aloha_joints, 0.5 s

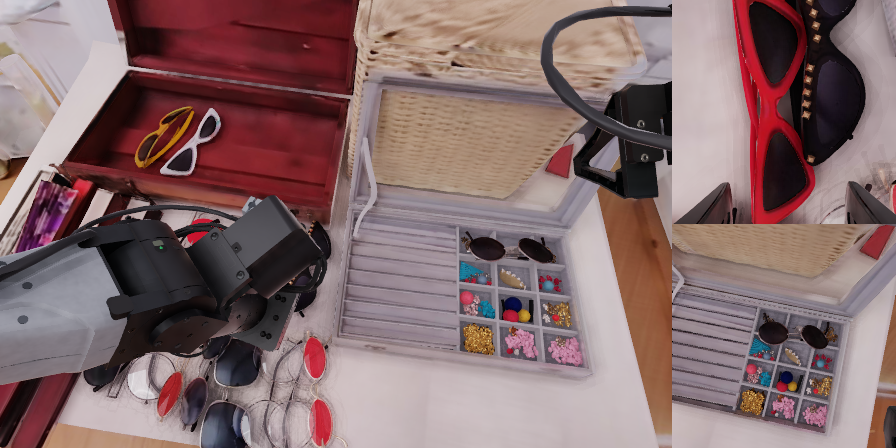R joints -12 77 98 -85 -6 -10, 275 -313 308, 46 5 -89, 10 -100 0, 98. L joints -61 102 66 -36 -11 -30, 247 3 60, 33 -15 -93, -39 -92 1, 52. Camera 72 -54 552, 50 -6 -86, -2 -100 6
[-1.071, 1.775, 1.155, -0.623, -0.185, -0.528, 0.53, -0.217, 1.344, 1.716, -1.475, -0.097, -0.181, 1.00]

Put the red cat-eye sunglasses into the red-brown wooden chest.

[-1.072, 1.842, 1.093, -0.528, -0.188, -0.533, 0.53, -0.217, 1.344, 1.716, -1.475, -0.097, -0.181, 1.00]
